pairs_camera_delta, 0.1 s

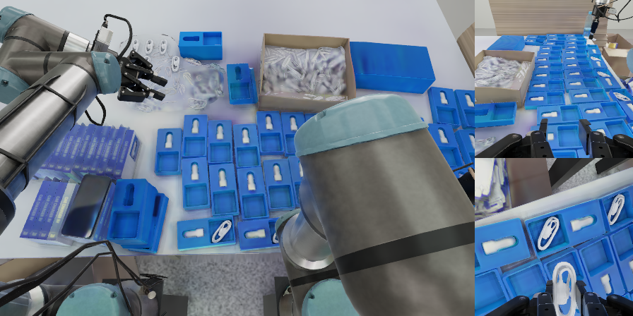R 498 94 748, -23 24 94, -91 -40 -12, 28. L -191 -172 718, 81 28 51, -2 89 -45, 40. Camera 849, 1 -44 -90

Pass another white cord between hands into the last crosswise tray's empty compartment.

R: position x=+98 y=+62 z=+13 rotation rx=-11.5 ry=+15.8 rz=+17.4 grip=-28 | L: position x=+0 y=+0 z=+0 grip=+1
